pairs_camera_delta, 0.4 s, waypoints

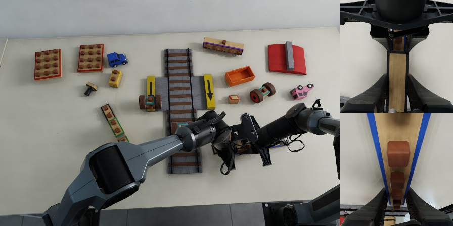R 241 117 838, -49 46 74, 19 88 -43, 31. L 180 104 787, 35 31 88, 19 90 -40, 31. Camera 827, 0 -43 -90

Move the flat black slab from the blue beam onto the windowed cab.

R: grip=-31 | L: position x=-13 y=+9 z=+11 rotation rx=-1.6 ry=-3.5 rz=+1.8 grip=-31
